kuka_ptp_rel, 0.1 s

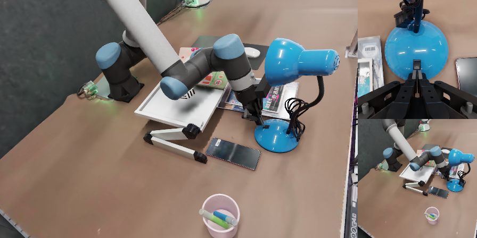R joints -197 -62 112 -161 -85 -12, 654 -33 55, 37 -2 -93, -7 -100 0, 1. Camera 746 -544 634, -45 53 -72, 86 47 -19

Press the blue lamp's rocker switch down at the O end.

PTP_REL {A1 -0.01, A2 0.16, A3 -0.03, A4 -0.13, A5 0.01, A6 -0.01}
GRIP(0.2)
